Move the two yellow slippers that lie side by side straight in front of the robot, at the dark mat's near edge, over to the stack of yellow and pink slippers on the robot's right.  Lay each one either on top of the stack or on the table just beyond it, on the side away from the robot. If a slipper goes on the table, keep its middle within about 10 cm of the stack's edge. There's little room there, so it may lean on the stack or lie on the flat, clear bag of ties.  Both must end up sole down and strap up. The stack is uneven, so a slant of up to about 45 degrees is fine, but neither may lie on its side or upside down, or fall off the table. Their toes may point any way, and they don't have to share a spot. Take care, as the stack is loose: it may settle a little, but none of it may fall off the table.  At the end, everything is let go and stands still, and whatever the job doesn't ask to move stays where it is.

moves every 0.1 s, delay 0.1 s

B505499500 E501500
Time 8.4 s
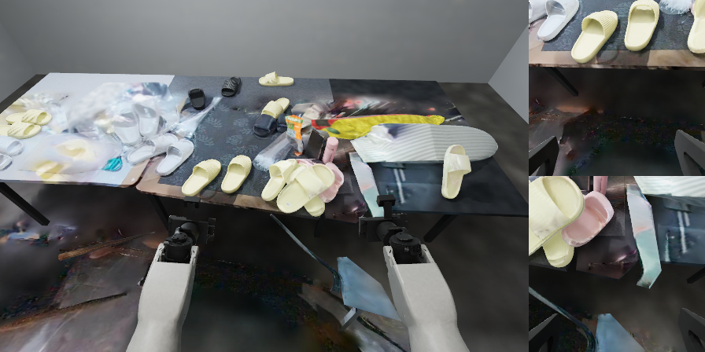C549 R590680360509559580599487499089e578652209 L446682362495562579599513496089e450652211 E500549

R499498502 L497503498 B510498500
R499498502 L497503499 B514497500
R499498502 L499503499 B518495500
L499502499 B519495500
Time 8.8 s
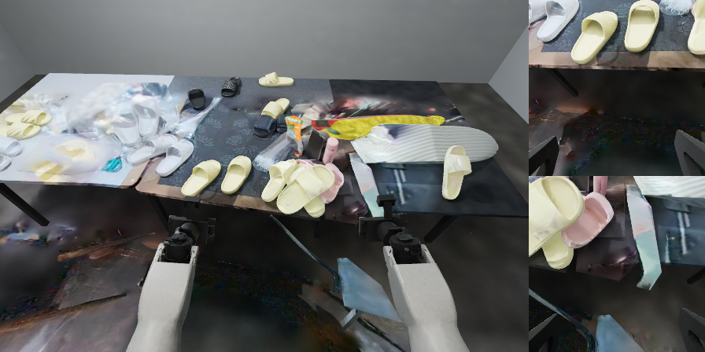C548 R589681365508559580599487499089e578654213 L445684365495562579599513496089e450653214 E500549

L498502499 B519494500
L499502499 B520494500
B520494500
B520494500
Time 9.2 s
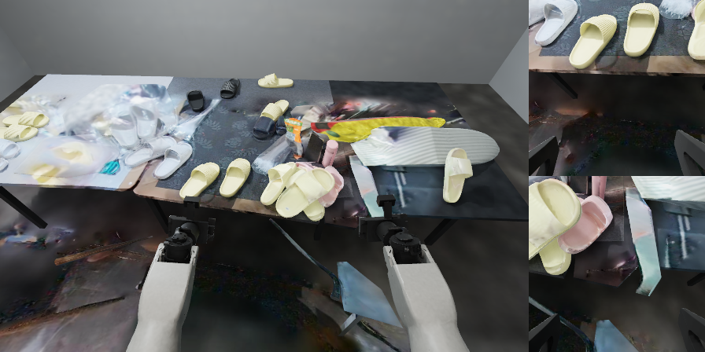C549 R587681363509559580599487499089e575654211 L442684364495562579599513496089e447653213 E500549

B520495500
B519495500
B519495500
B519494500
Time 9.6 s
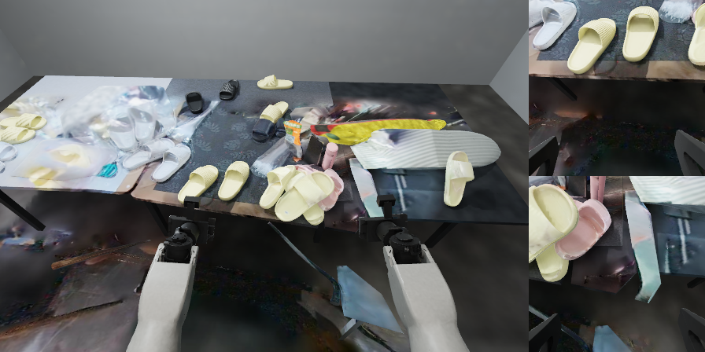C549 R590680364508559580599487499089e579653212 L445683365495562579599513496089e450652214 E500549

B519494500
B520494500
B520494500
B520494500
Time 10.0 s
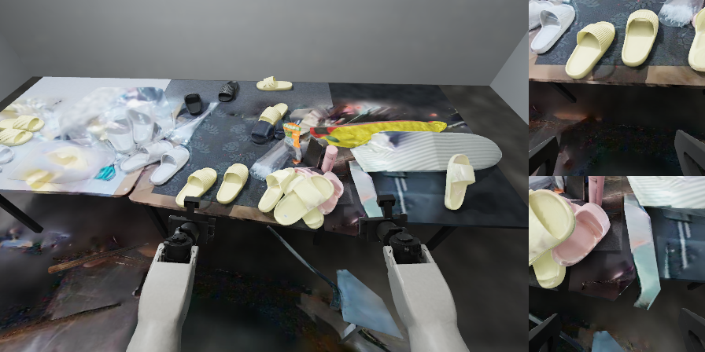C549 R588682364508559580599487500089e578655212 L443685364494562579599513497089e450654212 E500549

B520494500
B519495500
B519495500
B519495500
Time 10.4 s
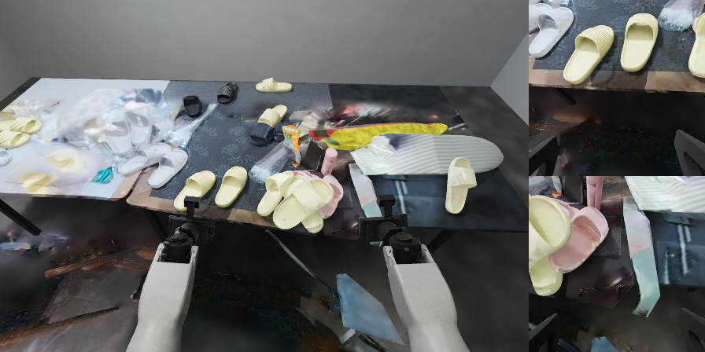C549 R592682365507559580599487500089e583654213 L447684364494562578599513498089e454654212 E500549

B519494500
B520494500
B520494500
B520494500
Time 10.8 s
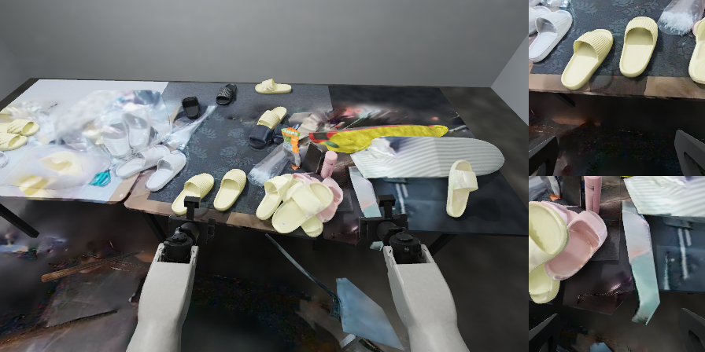C549 R588681366508559580599487500089e578653214 L443683366494562579599513497089e449653215 E500549

B520495500
B519495500
B519495500
B519494500
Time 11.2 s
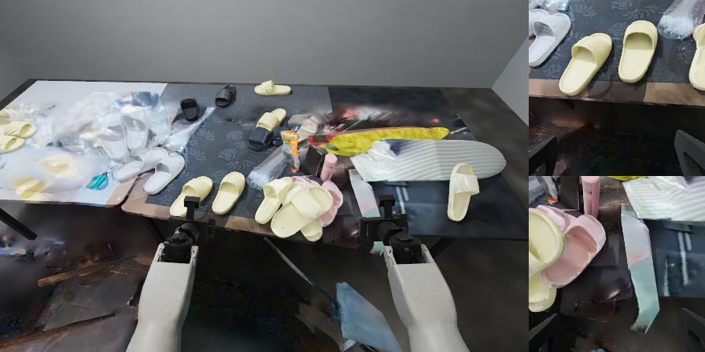C549 R589686362509559580599487499089e577658211 L445688364495562579599513496089e449658213 E500549

B519494500
B520494500
B520494500
B520494500
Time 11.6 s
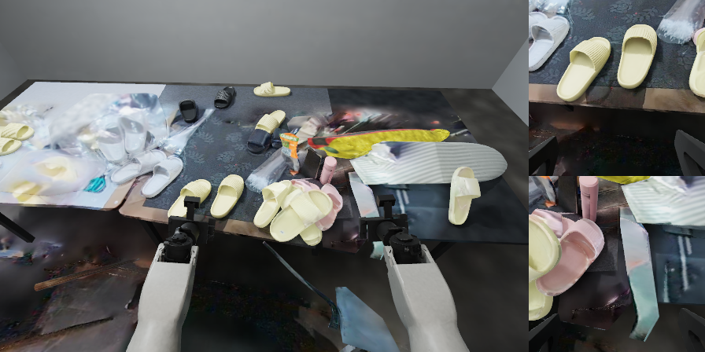C549 R591682365508559580599487499089e580654213 L446684366495562579599513496089e452654214 E500549

B520494500
B520495500
B519495500
B519495500
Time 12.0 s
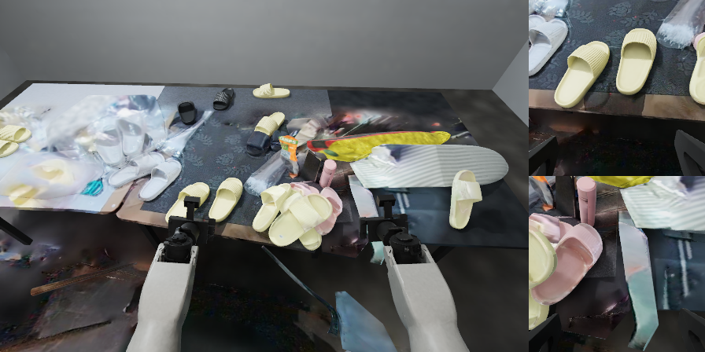C548 R589679366508559580599487500089e580652214 L445682365494562578599513497089e452651214 E500549

B519494500
B519494500
B520494500
B520494500
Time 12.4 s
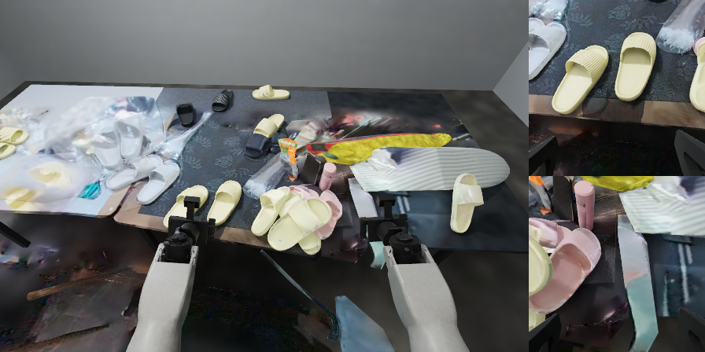C549 R588683362508559580599487499089e578655210 L444685363495562579599513496089e449655212 E500549

B520495500
B520495500
B520495500
B519494500
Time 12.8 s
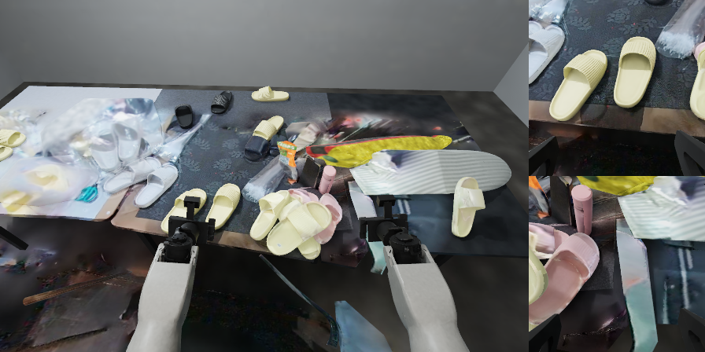C548 R587682366508559580599487500089e577654214 L443684366494562579599513497089e449654215 E500549

B519494500
B519494500
B519494500
B520494500
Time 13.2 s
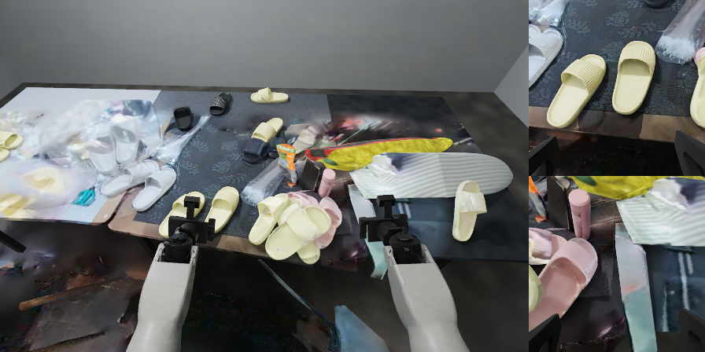C549 R587678370508559580599487499089e576650218 L443680371495562579599513496089e447650220 E500549

B520495500
B520495500
B520495500
B519494500
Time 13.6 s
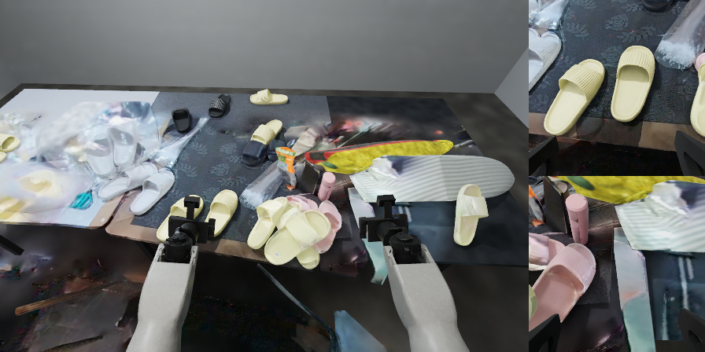C549 R586682365508559580599487500089e577655213 L442685364494562578599513497089e449654213 E500549

B519494500
B519494500
B520494500
B520495500
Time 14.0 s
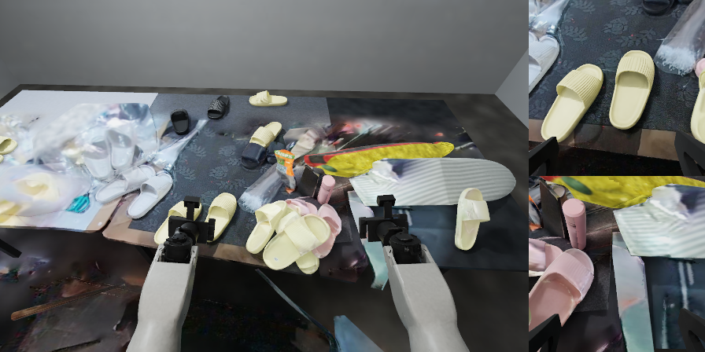C549 R589682363508559580599487500089e578654211 L444684364495562579599513497089e450654212 E500549

B520495500
B520495500
B519494500
B519494500
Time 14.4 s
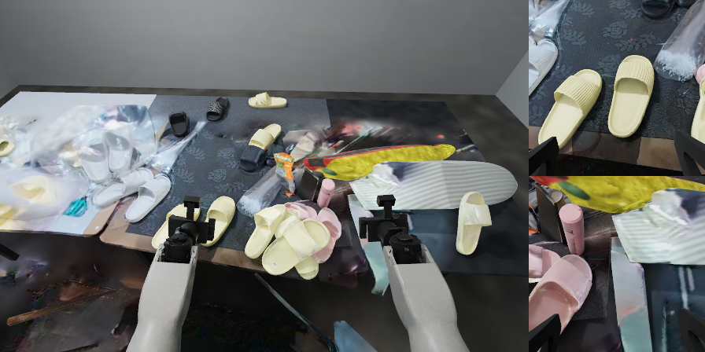C549 R586684363509559580599487499089e574657211 L441687365495562579599513496089e446656213 E500549

B519494500
B519494500
B520494500
B520494500
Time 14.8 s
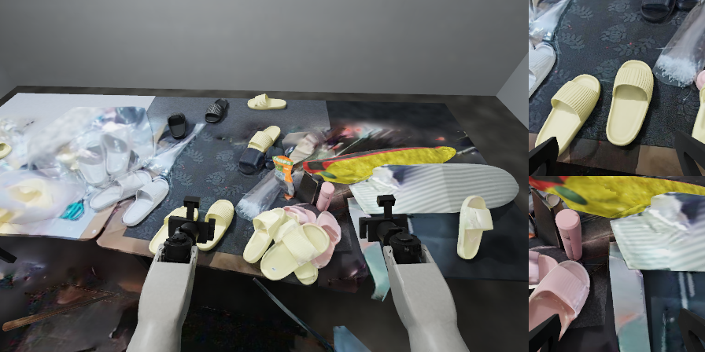C549 R590681362509559580599487499089e578653210 L446683364495562579599513496089e450653213 E500549

B520495500
B520495500
B519495500
B519494500
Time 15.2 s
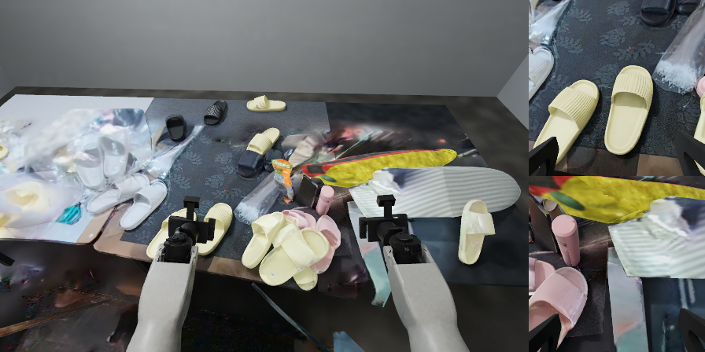C549 R588681364508559580599487499089e577654212 L444684365495562579599513496089e449653214 E500549

B519494500
B520494500
B520494500
B520495500
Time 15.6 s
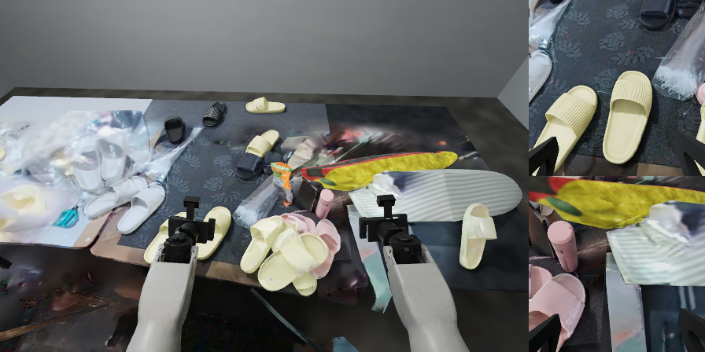C548 R589680365508559580599487499089e578653213 L444683366495562579599513496089e449652215 E500549

B520495500
B519495500
B519494500
B519494500
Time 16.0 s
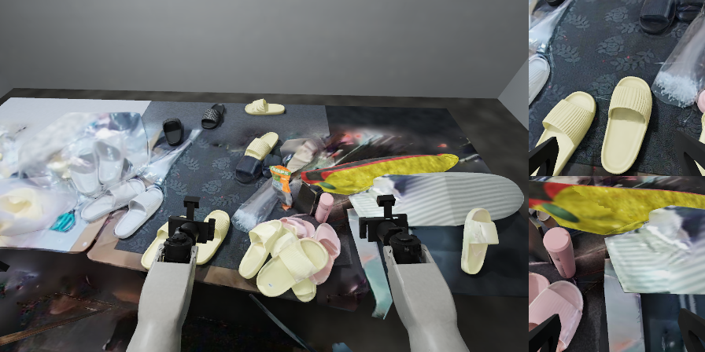C549 R592680365508559580599487499089e581653214 L447683366495562579599513497089e453652215 E500549

B520494500
B520494500
B520494500
B520494500
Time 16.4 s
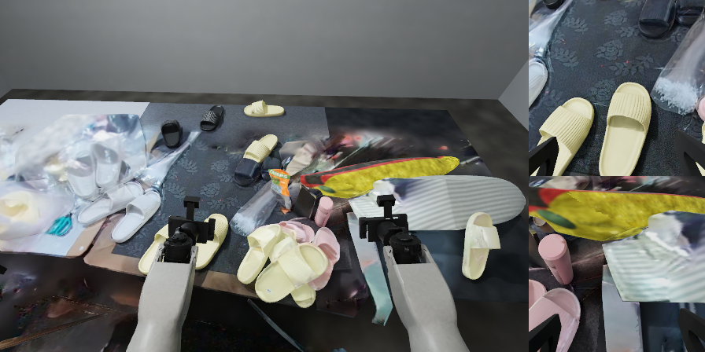C549 R590680364508559580599487499089e579652212 L445682365495562579599513497089e451652213 E500549

B519495500
B519495500
B519495500
B520494500
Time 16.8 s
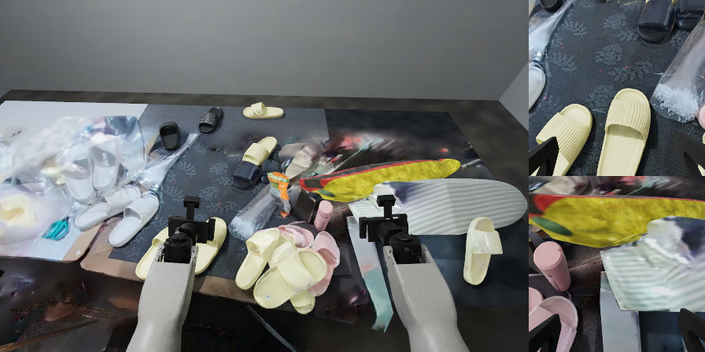C549 R590683364508559580599487499089e579655212 L446685364495562579599513496089e451655213 E500549

B520494500
B520494500
B520494500
B519494500
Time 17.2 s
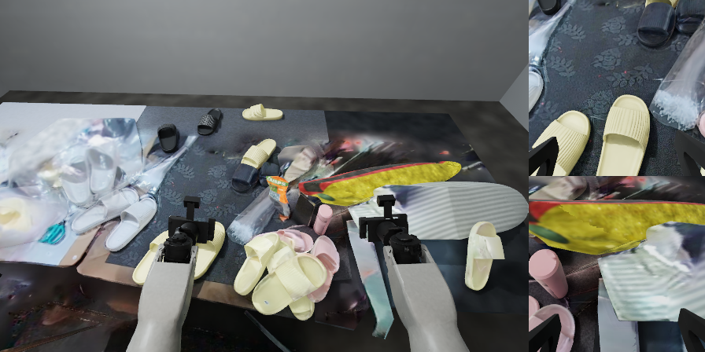C549 R589681364508559580599487500089e578653212 L444683364495562579599513497089e450653213 E500549

B519495500
B519495500
B519495500
B520494500
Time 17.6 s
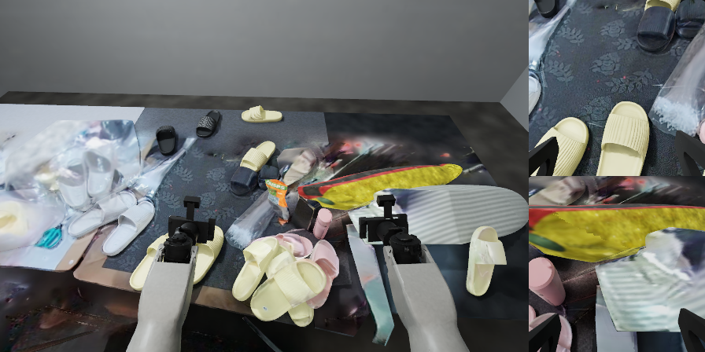C549 R590683365508559580599487500089e580655213 L446685365494562579599513497089e452655214 E500549

B520494500
B520494500
B520494500
B520494500
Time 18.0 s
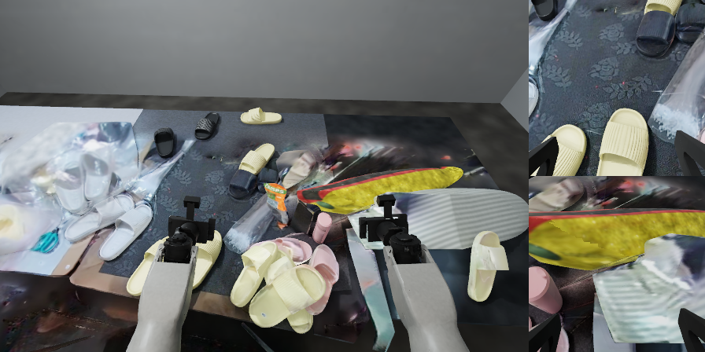C549 R587683366507559580599487500089e578655214 L443685365494562578599513498089e450655214 E500549

B519494500
B519494500
B514496500
B510497500
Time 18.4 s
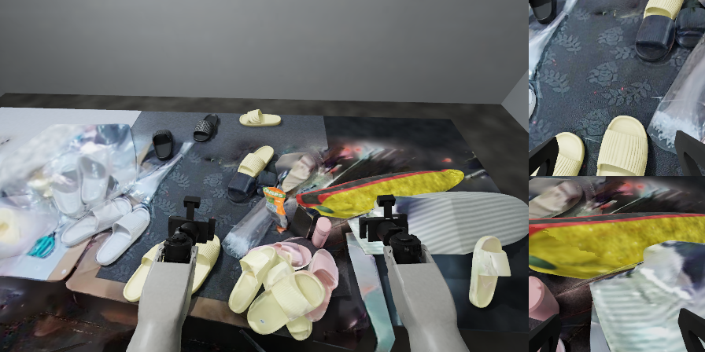C549 R590679368508559580599487500089e580652215 L446682367494562579599513497089e452651215 E500549

B506498500
hold
hold
hold
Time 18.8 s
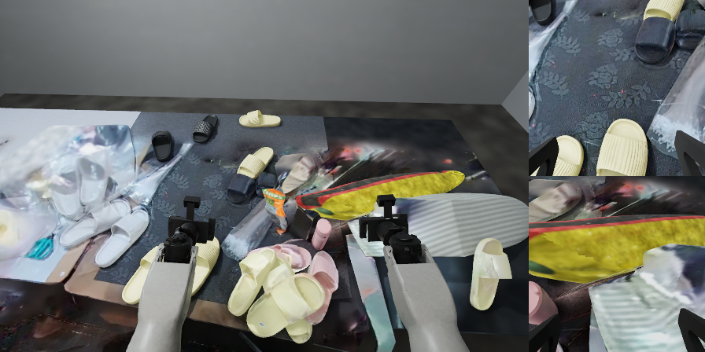C549 R588681364508559580599487500089e577653212 L443683364495561579599513497089e447652212 E500549

hold
L499501500500502500500
L498503500499504501500
L495507500498509502500
L494512500497513503500
L490515500496516504500
L487514502496518505500
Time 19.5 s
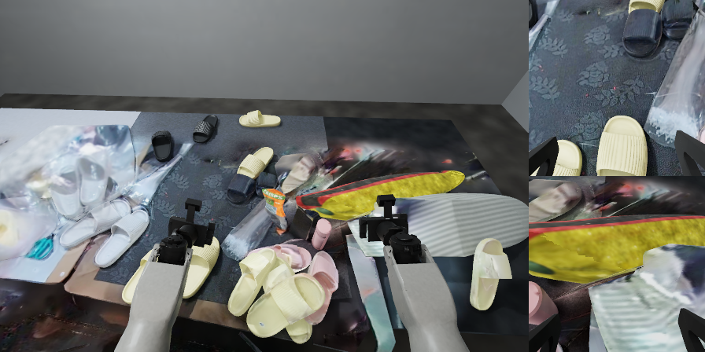C549 R588681363508559580599487500089e577653212 L444688363507565576597514479089e437650213 E500549

L485513503497519505500
L485513503497519505500
L485514503496519505500
L486514503496519506500
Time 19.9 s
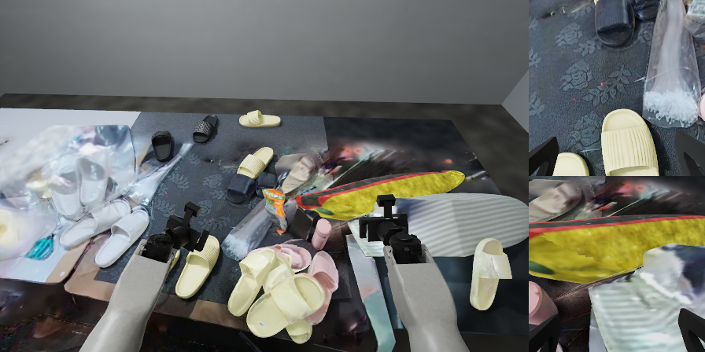C549 R588681363508559580599487500089e577653212 L442695363525569568586516452089e420645218 E500549

L485513504497518506500
L486512504497518505500
L486513503496519505500
L486513504496519505500
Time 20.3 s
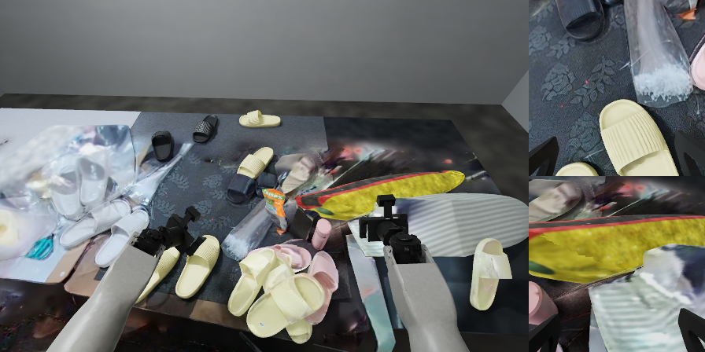C549 R588681364508559580599487500089e577653212 L440701362538574555568518429089e409638227 E500549

L485512506497518505500
L486511506497518504500
L488511505496519504500
L488512505496519505500
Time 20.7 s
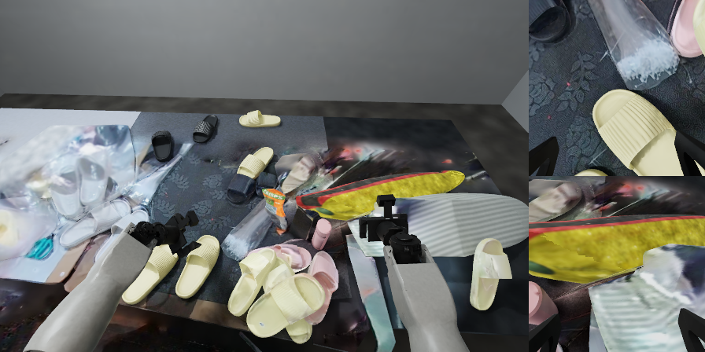C549 R588681364508559580599487500089e577653212 L437707362546579541548517414089e405634236 E500549

L488511506497518505500
L488510506497518504500
L489511505497518503500
L490512506497518504500
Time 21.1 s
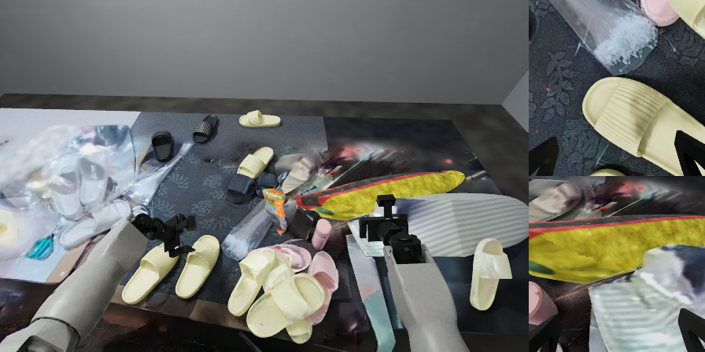C549 R588681364508559580599487500089e577653212 L432714362550584521519513403089e406629249 E500549

L497506507498511502500
L502505506498510501500
L501507503498512501500
L496510501497511503500
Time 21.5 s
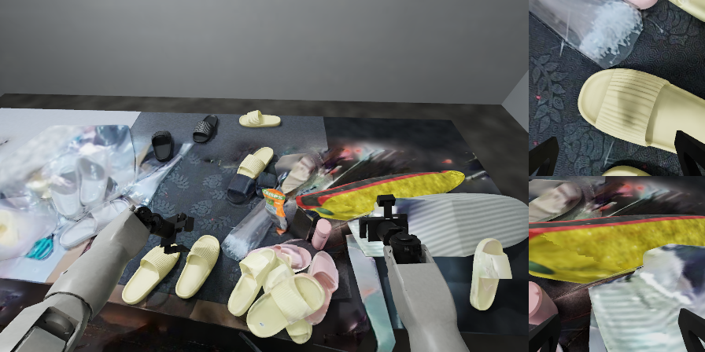C549 R588681364508559580599487500089e577653212 L430718363550586509500510401089e409627258 E500549

L499503504498506502500
L500502504499506501500
L500504502499508501500
L499507500498508502500
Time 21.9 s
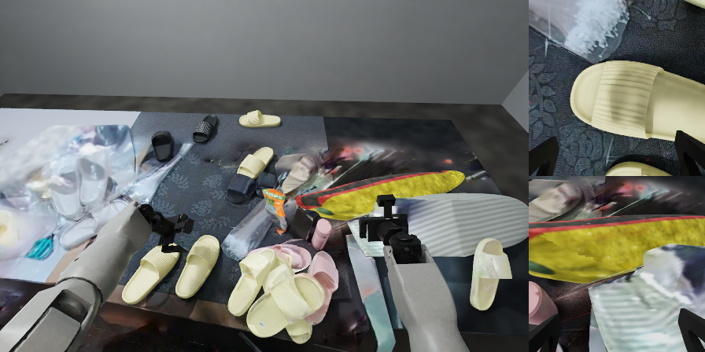C549 R588681364508559580599487500089e577653212 L429720363549587503490509401089e413625265 E500549

L500505501498506501500
L501503503499505501500
L501502503499505501500
L501501501499504500500
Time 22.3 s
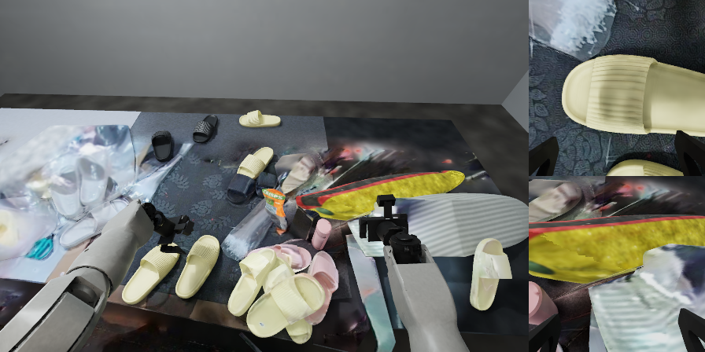C549 R588681364508559580599487500089e577653212 L428722363548588498483507402089e417624269 E500549

hold
hold
hold
hold
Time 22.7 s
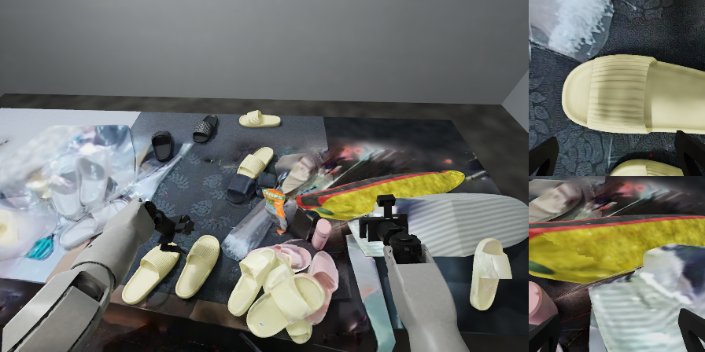C549 R588681364508559580599487500089e577653212 L429722363548588496481506402089e420623272 E500549

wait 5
L504510499
L509520498
L517529498
L523532499500500500500
L520523501
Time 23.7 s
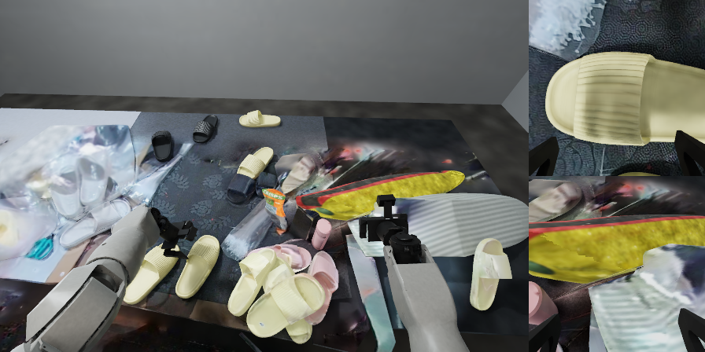C549 R588681364508559580599487500089e577653212 L431733361547588495480505402089e428623277 E500549

L520519503e537500524
L520520505
L515520505
R501504500 L506520499
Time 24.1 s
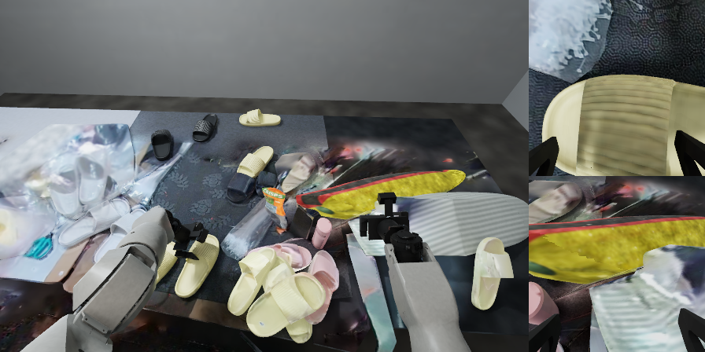C548 R590678361509559580599487499089e579654210 L442737363547588496478507403089e441621284 E500549

L500514496499499500494
L499508497499499500494
R500496500 L498503499500499500488
R500496500 L501502500500500500488e497503497
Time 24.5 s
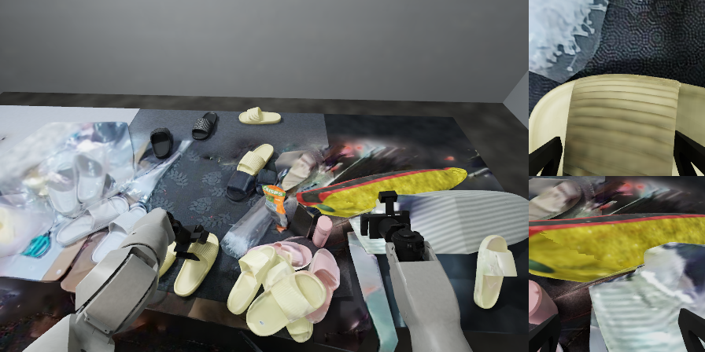C549 R588682366507559580599487500089e580659214 L439743363547588496482505402081e442627286 E500549

R500498500 L501502499500500500488
L499502499500500500488
L499491499500499500488
L499480499500499500488
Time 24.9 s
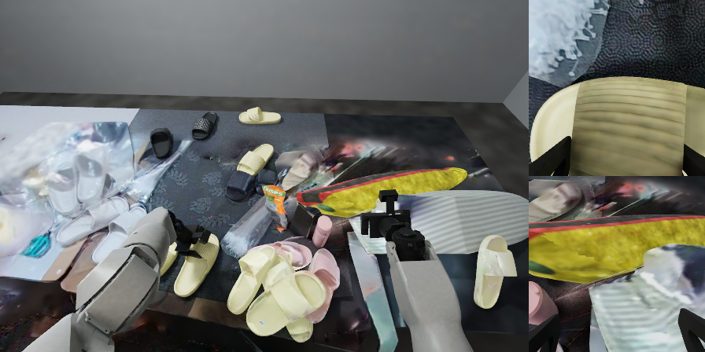C549 R588681366507559580599487500089e580659214 L440742364546589495480505402066e440627284 E500549

L496465498500500500488e435518450
L493465496500500500488e445512458
L493451496500500500494e445505460
L496452498501500500494e455501469
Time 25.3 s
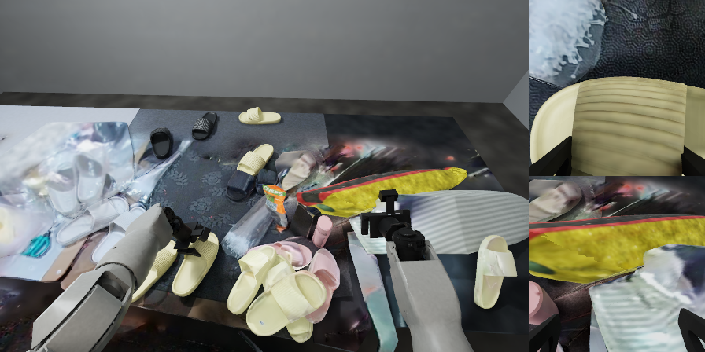C549 R588681366507559580599487500089e580659214 L440732362546589494481503402064e424632272 E500549

L498458499501500499494e466498477
L497479498501500500504
L498497497
L502502498
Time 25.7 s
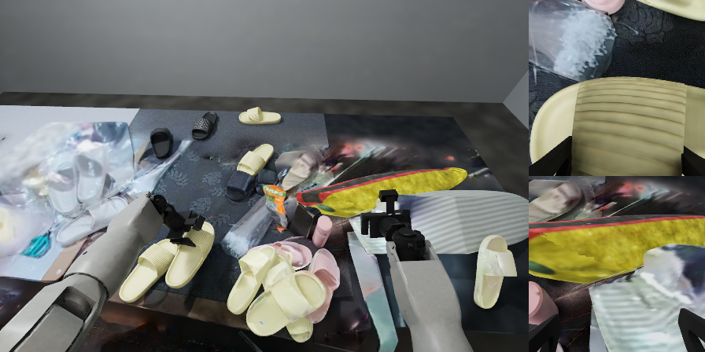C549 R588681366507559580599487500089e580659214 L438719364546589497482506402064e415631265 E500549

L503503497
L503502498
L503501499
L502501500
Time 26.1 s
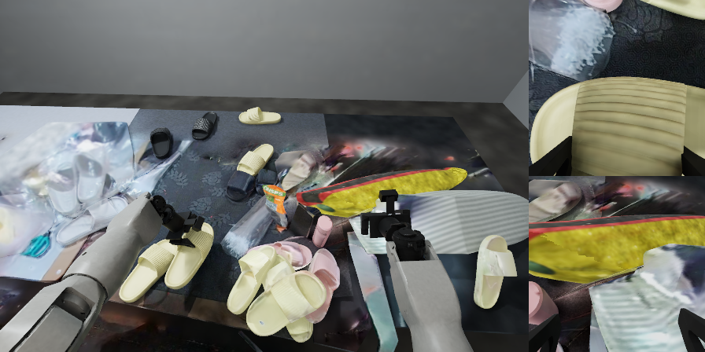C549 R588681366507559580599487500089e580659214 L438720364546589496481505402064e414631265 E500549

hold
hold
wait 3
L501500502500498499500
L502499504500496499500
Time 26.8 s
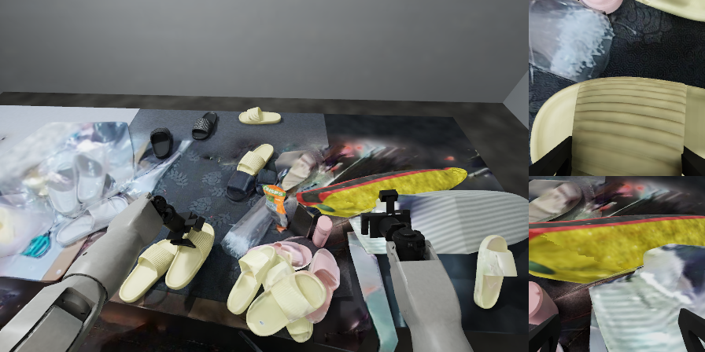C549 R588681366507559580599487500089e580659214 L439720363546589496482505402064e414632265 E500549

L503497508500491500500
L505496511500488500500
L508493516500484500500
L510493518500482500500
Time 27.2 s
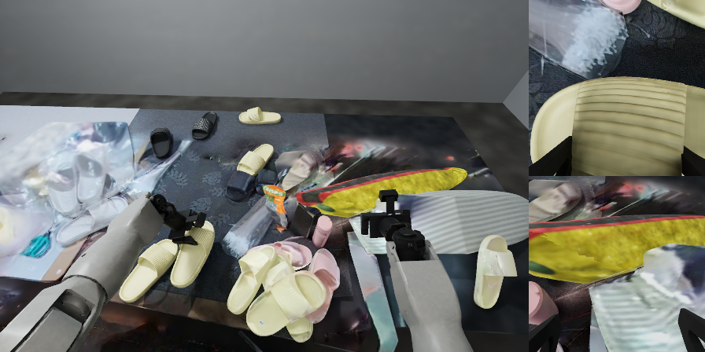C549 R588681366507559580599487500089e580659214 L439719367545589503499504400064e415632264 E500549

L512492519501481499500
L513492518500481499500
L512493516500481499500
L512493517500482499500
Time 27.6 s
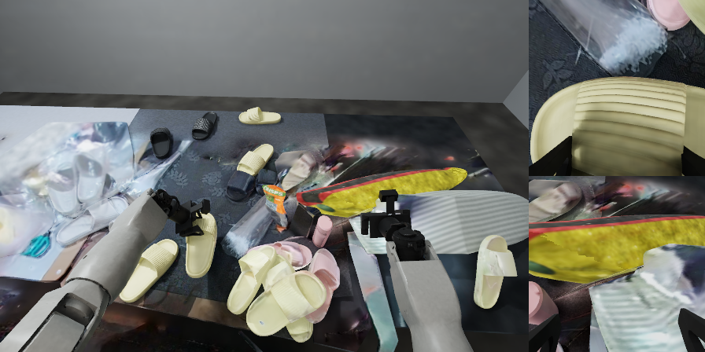C549 R588681366507559580599487500089e580659214 L443715375543589517527505404064e417634263 E500549

L512494516501482499500
L512496515501481499500
L513499512501481499500
L514502509500482499500
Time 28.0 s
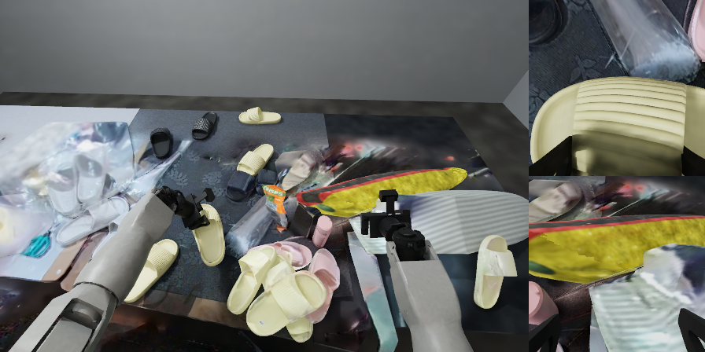C549 R588681366507559580599487500089e580659214 L445712383537588530553506415064e421637261 E500549

L515504506500482498500
L515505506501482497500
L514506505502482498500
L514507504501482498500
